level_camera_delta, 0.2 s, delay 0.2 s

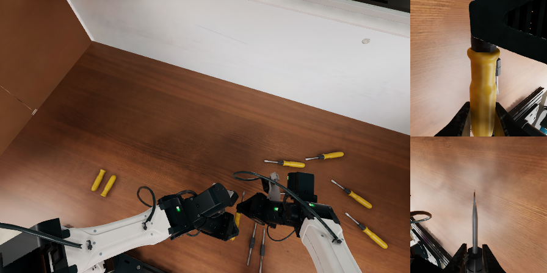R 107 684 79, -68 71 19, 66 70 -27, 11. L 77 687 16, 65 72 -22, 68 -69 -24, 17. Camera 771, 0 91 41, 100 0 0

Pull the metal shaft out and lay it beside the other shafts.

R527503568503502499489 L499501493498503501483
